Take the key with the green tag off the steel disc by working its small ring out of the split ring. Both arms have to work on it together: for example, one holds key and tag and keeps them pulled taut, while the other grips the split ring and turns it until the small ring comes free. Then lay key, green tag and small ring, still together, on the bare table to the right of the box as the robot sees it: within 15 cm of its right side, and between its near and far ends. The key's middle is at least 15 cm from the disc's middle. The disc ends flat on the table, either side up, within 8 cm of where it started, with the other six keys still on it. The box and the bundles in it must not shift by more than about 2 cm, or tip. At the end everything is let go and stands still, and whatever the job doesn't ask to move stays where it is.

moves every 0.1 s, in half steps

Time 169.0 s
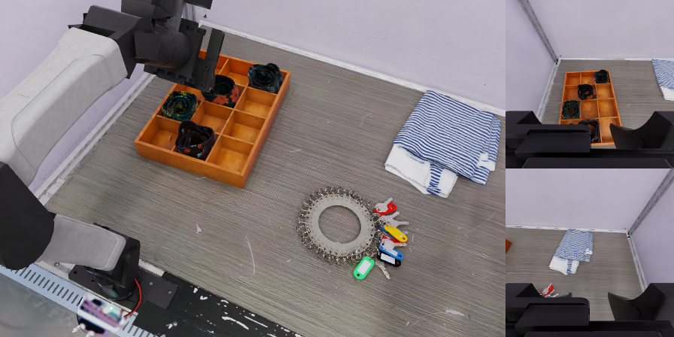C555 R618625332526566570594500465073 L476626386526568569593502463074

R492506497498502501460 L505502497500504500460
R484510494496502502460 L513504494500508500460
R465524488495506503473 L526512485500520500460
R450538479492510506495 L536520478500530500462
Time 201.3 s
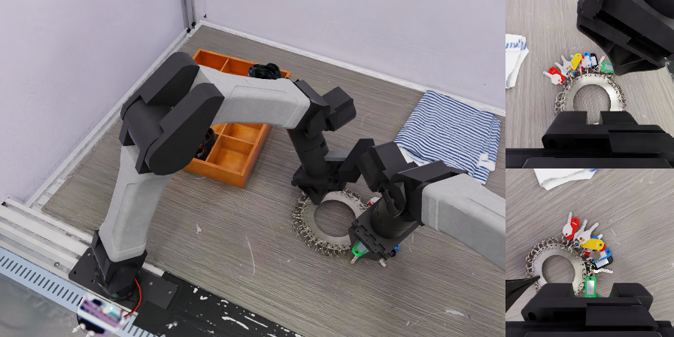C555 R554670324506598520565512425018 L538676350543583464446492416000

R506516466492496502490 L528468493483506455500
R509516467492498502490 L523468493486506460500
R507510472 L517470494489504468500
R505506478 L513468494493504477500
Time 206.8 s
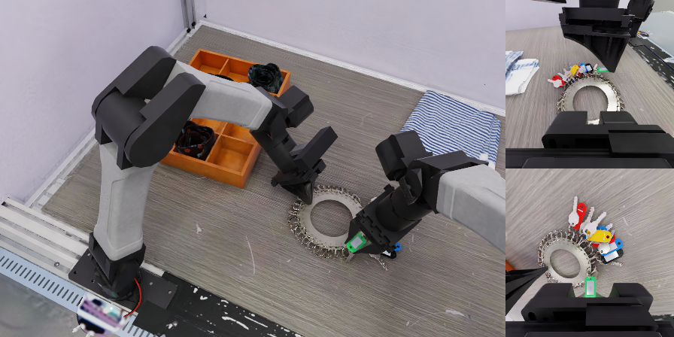C555 R550666324485598514563520425018 L534676350563563454441501420000

R479504526 L477548511502496519500
R479506526 L477548511502496519500
R479508526 L476548509502496519500
R478508528 L476548509502496519500
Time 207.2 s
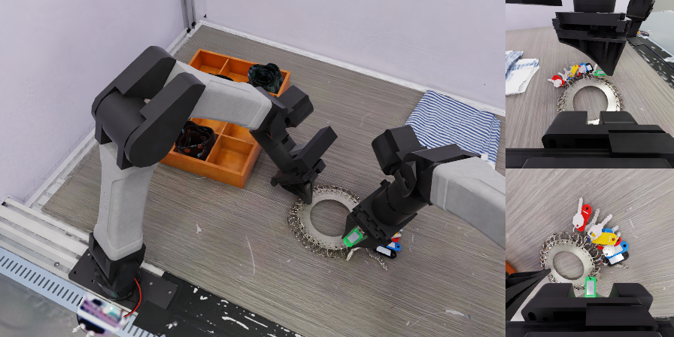C555 R549666327485598513563520425018 L534676350563563455441502420000

R478508528 L476548509502496519500
R475510527 L476548509502496519500
R479506521 L476548509502496519500
R479506521 L477546509502496519500
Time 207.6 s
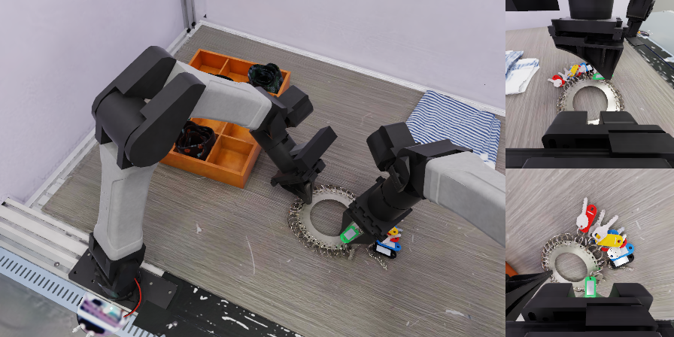C555 R548667329485598513563519425018 L534676350563563455441502419000

R478506524 L477546509502496519500
R477506526 L477544509502496519500
R475506527 L477544509502496519500
R476504525 L477544509502496519500
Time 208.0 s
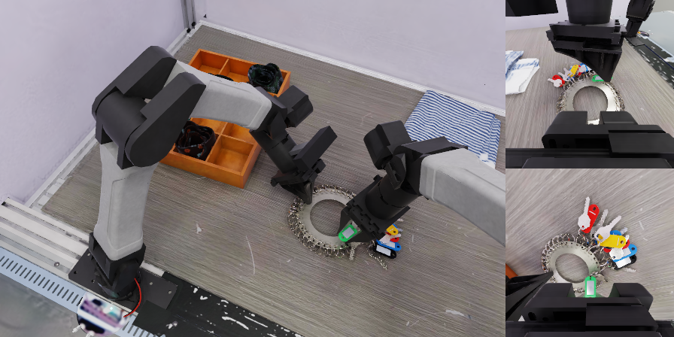C555 R548668330485598512563518425018 L534676350563563455441502419000

R476504525 L477544509502496519500
R478504524 L477544509502496519500
R478502524 L477544509504496518500
R478502524 L477544509502496519500
R478502524 L477544509502496519500
R480502523 L477544509502496519500
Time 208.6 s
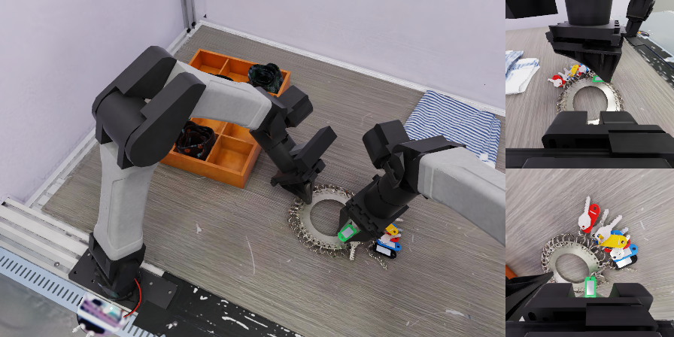C555 R547668330486598511563517425018 L534677351563563455441501419000

R480502523 L477544509502496519500
R479502521 L477544507502496519500
R481500520505500502490 L478544506504498518500
R483500519505500502490 L478544506502498519500
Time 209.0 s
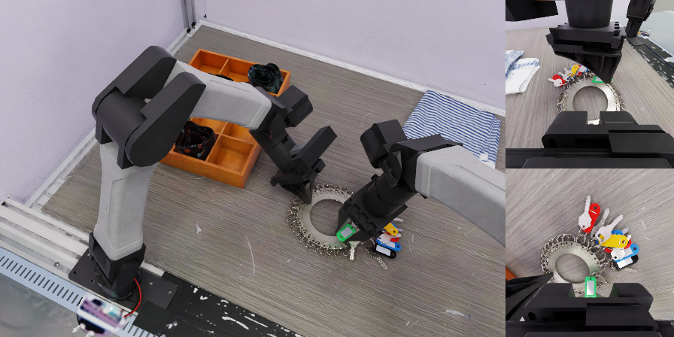C555 R547669331486599510563517424018 L534677351563563455441501419000

R483500519505500502490 L477544507502498519500
R483498519506500504490 L478544506502498519500
R484498521506500504490 L478544506502496519500
R483498519506500504490 L478544506502496519500
R483498519506500504490 L478544506502496519500
R483498519506500504490 L477544507502496519500
R484498521506500504490 L478544506502496519500
R484498521506500504490 L478544506502496519500
R483498519506500504490 L477544507502496519500
R484498519506500504490 L478544506502496519500
R484498519506500504490 L478544506502498519500
R484498519506500504490 L478544506502498519500
R484498519506500504490 L478544506502496519500
R484498519506500504490 L478544506502496519500
R484498519506500504490 L478544506502496519500
R484498519506500504490 L478544506502498519500
R484498519506500504490 L478544506502498519500
R486496518506500504490 L478544506502498519500
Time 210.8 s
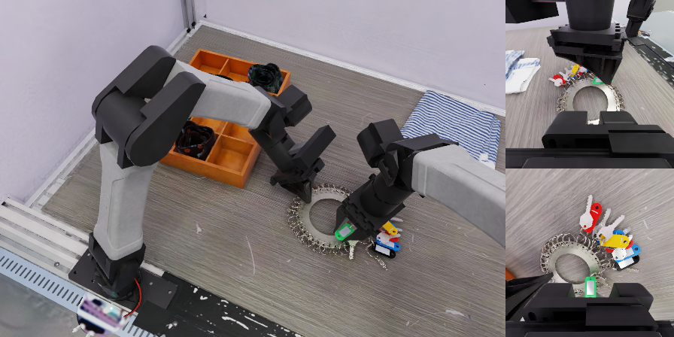C555 R546669331487599510563516424018 L534677351564563455441502419000

R489496514506500504490 L479544503502498519500
R489496514504500505490 L479544503502498519500
R491496513504500505490 L481544502502498519500
R491496513504500505490 L481544502502498519500
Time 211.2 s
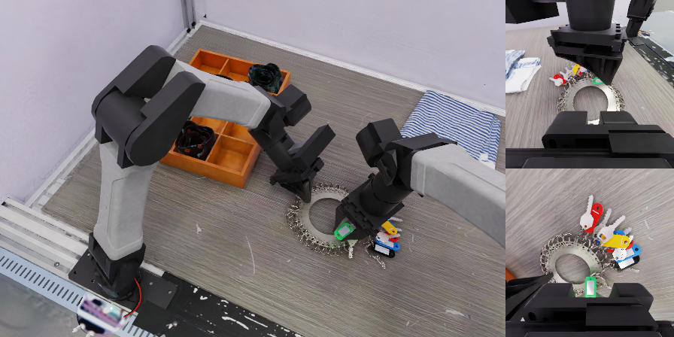C555 R546669331487599510563516424018 L534677351564563455441502419000

R491496513504500505490 L481544502502498519500
R490496511504500505490 L480544501502498519500
R492494511504500505490 L480544501502498519500
R493492508506500504490 L480544501502498519500
R495488503506498504490 L480544501502498519500
R496484497506498504490 L480544501502498519500
R501480488509496505490 L480544501502498519500
R504478480511494504490 L480544501502498519500
R508478474515490504490 L480542501502498519500
R511480468518488500490 L483540501502498519500
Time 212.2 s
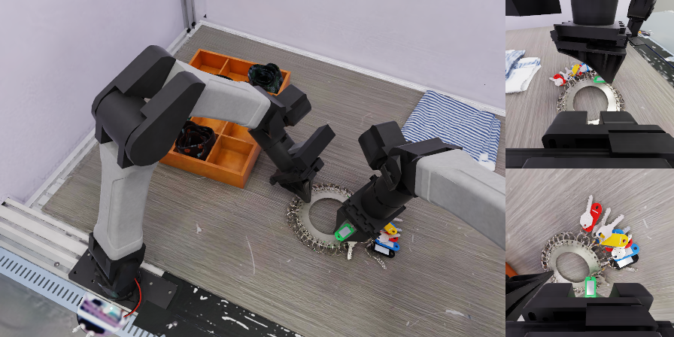C555 R546668330486598514563520425018 L534677351564563455441502419000

R517484465520484499490 L485526501502498519500
R519490462521482497490 L487514500502498519500
R524494462518482496490 L495496498502498519500
R528500460515484495490 L501476497501496517500
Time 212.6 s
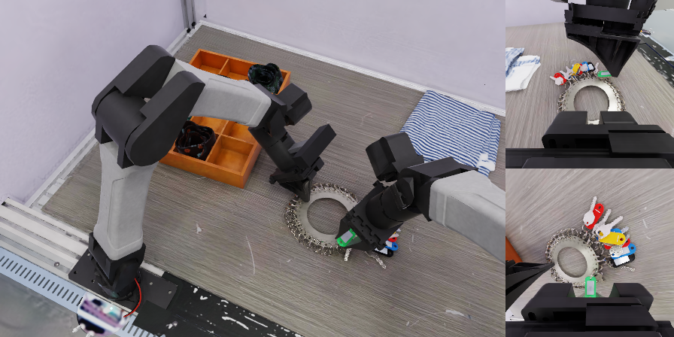C555 R546666327483596524568529432018 L533676352562565456442500419000

R529508459510486493490 L516466488501494511500
R532514456507490492490 L532458478497494504500
R533518453503492492490 L551456467496492495500
R535520452498496492490 L564454463495490489500
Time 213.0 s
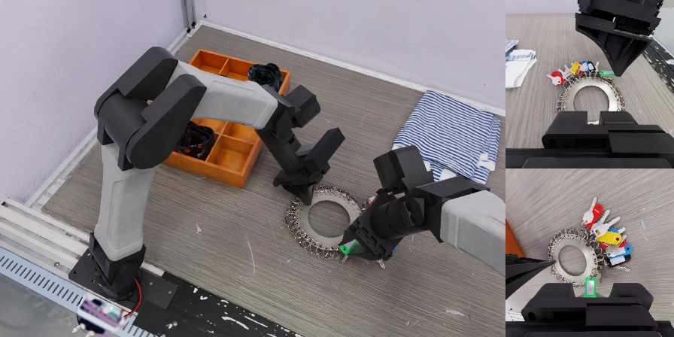C555 R548667323481594529570534437018 L535676349559568457444495417000

R535520452496496491490 L577454461497488484500
R535524452494498492490 L579456460495486480500
R536524454493498490490 L574458465495486480500
R533520458493498490490 L568458470495486480500
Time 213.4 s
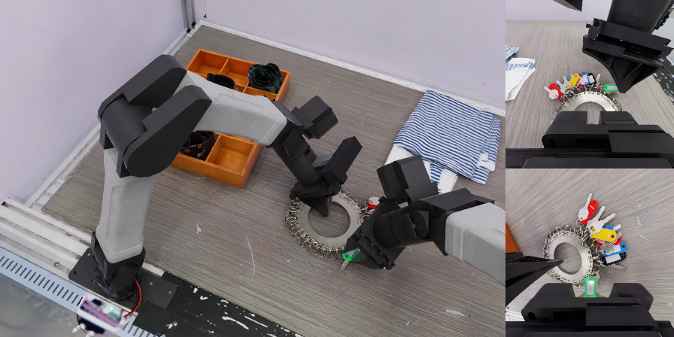C555 R549669321481594530571534439018 L543676342563565458448495415000

R530518461494498492490 L562456477498488481500
R530514466494500492490 L549456486499490483500
R529516464491500491490 L545454487501492484500
R530514466491500491490 L540456486499494485500
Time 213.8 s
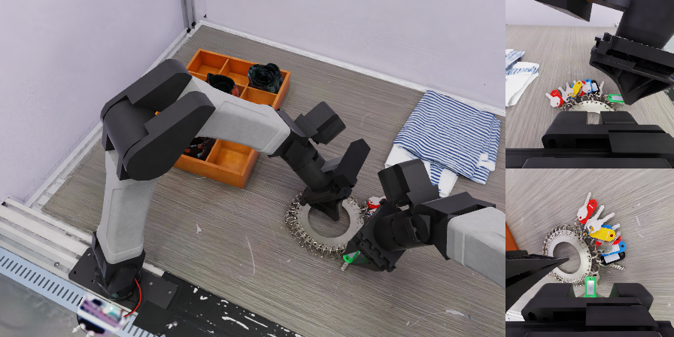C555 R549669320480593530571535439018 L548675341567563461453495412000

R530516466491500491490 L538458482499496485500
R530516466491500491490 L537458480499498485500
R529516464491500491490 L533460482500498487500
R529516464491500491490 L532460483500498487500
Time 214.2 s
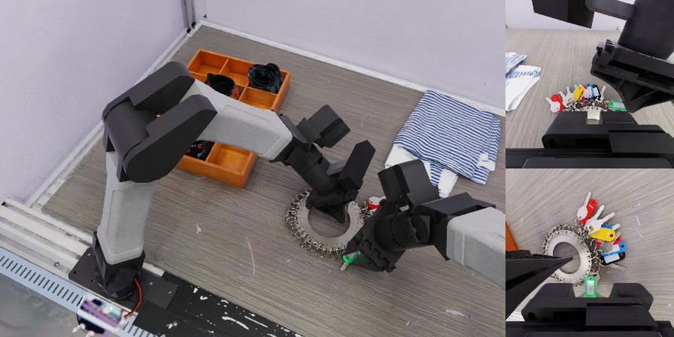C555 R549669320480593530571535439018 L551675339569562462455496411000

R529514464491500491490 L531462481498498487500
R530514466491500491490 L527462483498498487500
R530514466491500491490 L524462484499500489500
R530514466491500491490 L519464489499502489500
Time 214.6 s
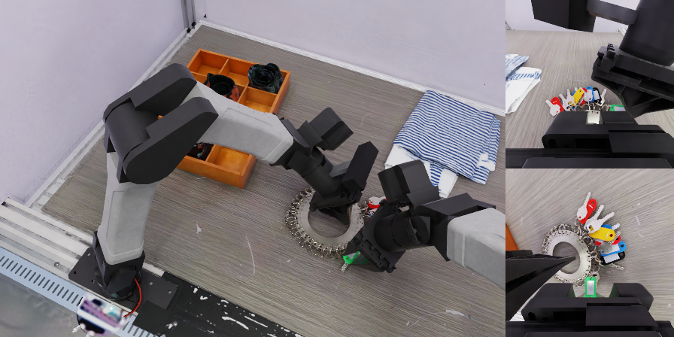C555 R549669320480593530571535439018 L552675339570561463456496410000

R530514466491500491490 L516464488500502491500
R530514466491500491490 L516464488500502491500
R526512470491500491490 L516464488500502491500
R520510477492500493490 L516464488499502489500
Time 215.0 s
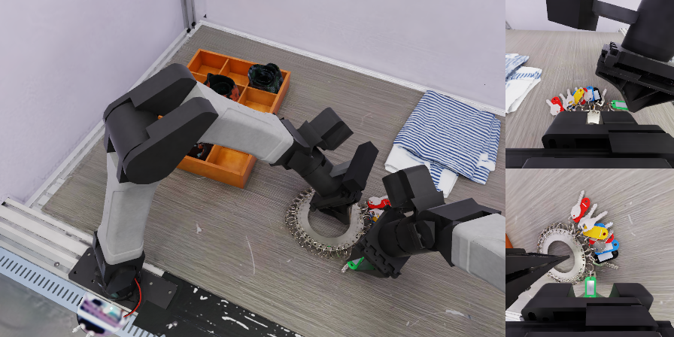C555 R551670317482594529572533439018 L552675339570561463456496410000

R513508485493500495490 L516464488499502489500
R510506489494500496490 L516464488499504489500
R510506489494500496490 L515464486500504491500
R508506489496502495490 L515464486500504491500
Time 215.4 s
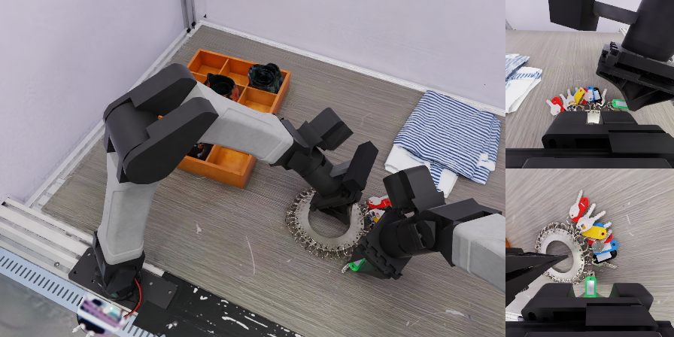C555 R551670317482594528573532439018 L552675339571561463457496410000

R508506489 L515464486500504491500
R508504489 L515464486500504491500
R506504490 L516464488500504491500
R506504490 L515464489500504491500
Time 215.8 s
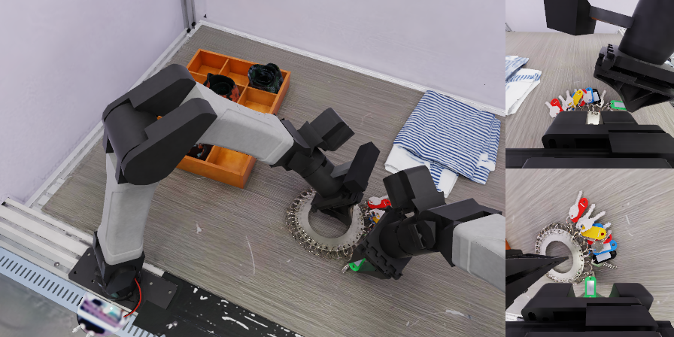C555 R552670317482594528573532439018 L553674338571560463456497410000

R506504488 L513470494500502491500
R506504488 L510476497499502494500
R506504488 L510478497499502494500
R506504488 L510480497499502494500
R506504488 L510480497499502494500
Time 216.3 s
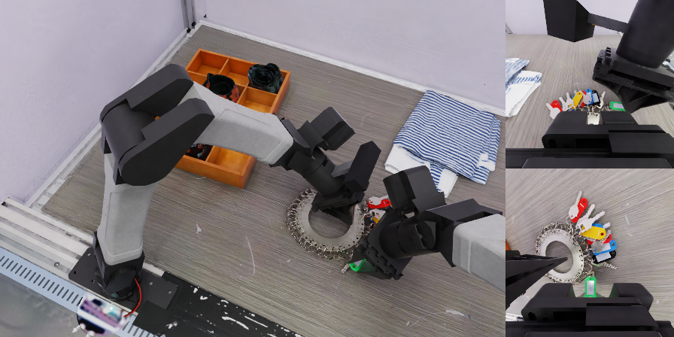C555 R552670317483594528573532439018 L553673338571560463456497410000

R505504491 L510480497499502494500
R503504492 L510480497499502494500
R502502495 L510480497499502494500
L510480497499502494500
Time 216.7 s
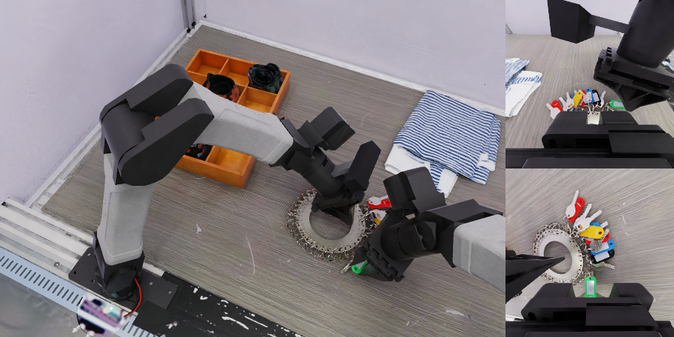C555 R552671316484595527573530438018 L553673337571560463456497410000

L510480497499502494500
L508484498
L506490499
L506492499
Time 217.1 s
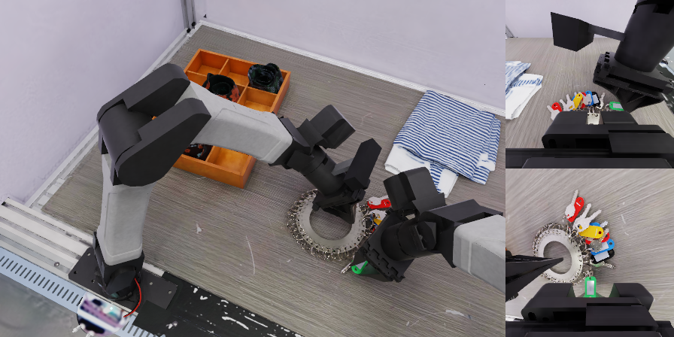C555 R553671316484595527573530438018 L554671337572558462455498411000

L506494499
L504494500
L504494500
L504494500
L504494500
L504494500
L506498499
L506502499
L506510495
L507518492
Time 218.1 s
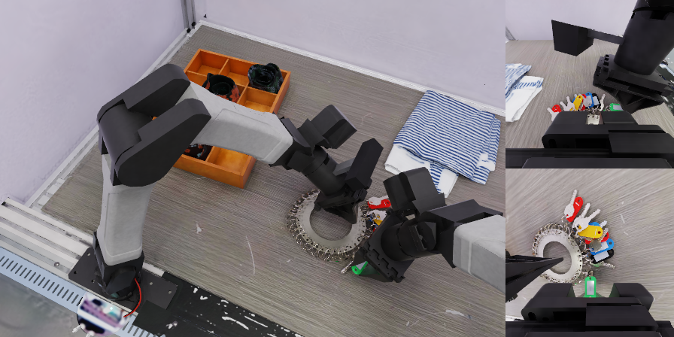C555 R553671316484595527572530438018 L555670337573557462455499411000

L505530491
L501544488
L492556493496500506500
L481570493496500511500
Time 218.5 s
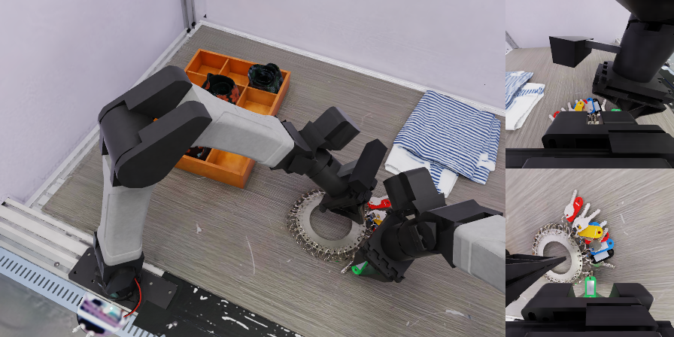C555 R553671316484595527572530438018 L558669336575554463454503411000

L472580498495500513500
L466584498495500513500
L469574499495500513500
L471570500496500511500
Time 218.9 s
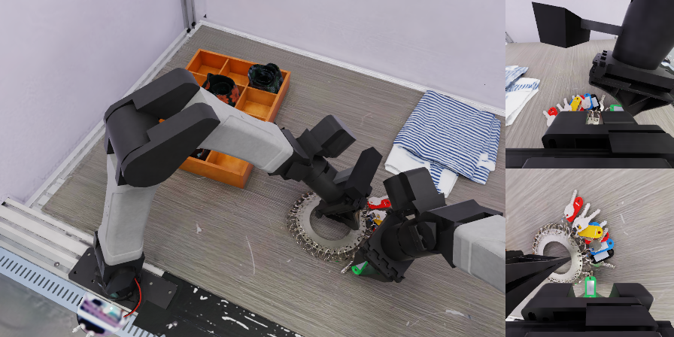C555 R553671316484595527572530438018 L556674335574555462454501411000

L473564504497500508500
L469566506497500508500
L469564506496500511500
L469562506496500511500
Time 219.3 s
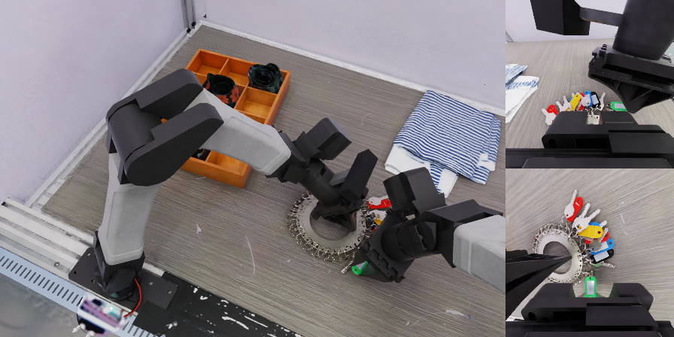C555 R553671316484595527572530438018 L555676336575555462454501411000

L471562505496500511500
L469564506497500512500
L467566505497500512500
L467568505498498514500
